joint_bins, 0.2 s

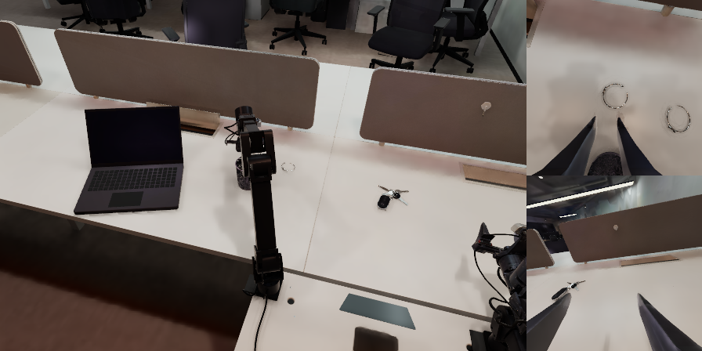R joints 4 0 1 0 0 11, 247 -283 160, 100 8 -2, 7 -98 -18, 88. L joints 25 124 104 -36 8 12, 506 513 67, 51 8 -86, 19 -98 1, 27. Camera -523 171 939, 71 20 -68, 27 -96 0

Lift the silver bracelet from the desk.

128 128 128 128 128 128 255 129 135 135 125 129 129 74
